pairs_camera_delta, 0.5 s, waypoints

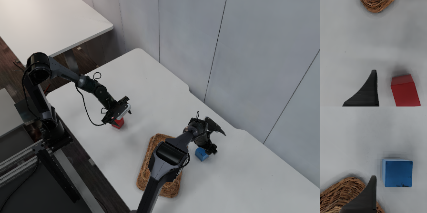R 198 179 1175, 22 46 86, 65 59 -48, 78. L -182 58 1256, 40 58 71, -66 72 -21, 78. Camera 1121, 0 -63 -78

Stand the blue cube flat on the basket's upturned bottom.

R: position x=+0 y=+0 z=+0 rotation rx=+0.0 ry=-0.1 rz=+0.0 grip=-1 | L: position x=-38 y=-21 z=+29 rotation rx=-9.6 ry=-14.3 rz=-4.2
